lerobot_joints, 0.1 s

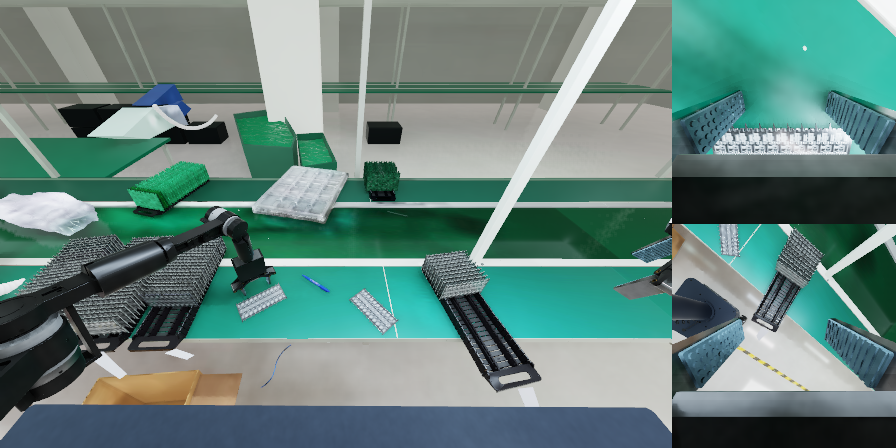R joints 49 -6 -113 100 120 -21, 353 -494 438, 30 0 -95, 62 -76 20, 84. L joints 16 73 -42 107 -71 117, 632 309 2, 15 10 -98, 55 -83 0, 84. Torso joints 270. Base. Camera 107 1 750, 77 0 -63, 0 -100 0
{"right_j1.pos": 49.2, "right_j2.pos": -6.5, "right_j3.pos": -113.3, "right_j4.pos": 100.1, "right_j5.pos": 120.1, "right_j6.pos": -21.3, "right_grip.pos": 100, "left_j1.pos": 16.1, "left_j2.pos": 72.9, "left_j3.pos": -42.5, "left_j4.pos": 106.7, "left_j5.pos": -70.7, "left_j6.pos": 117.3, "left_grip.pos": 100, "t1.pos": 270.0, "forward.pos": 0.0, "left.pos": 0.0, "turn_left.pos": 0.0}

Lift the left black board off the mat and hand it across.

{"right_j1.pos": 49.2, "right_j2.pos": -6.5, "right_j3.pos": -113.3, "right_j4.pos": 100.1, "right_j5.pos": 120.1, "right_j6.pos": -21.3, "right_grip.pos": 100, "left_j1.pos": 16.1, "left_j2.pos": 72.7, "left_j3.pos": -42.8, "left_j4.pos": 106.5, "left_j5.pos": -70.9, "left_j6.pos": 117.5, "left_grip.pos": 100, "t1.pos": 270.0, "forward.pos": 0.0, "left.pos": 0.1, "turn_left.pos": 0.0}
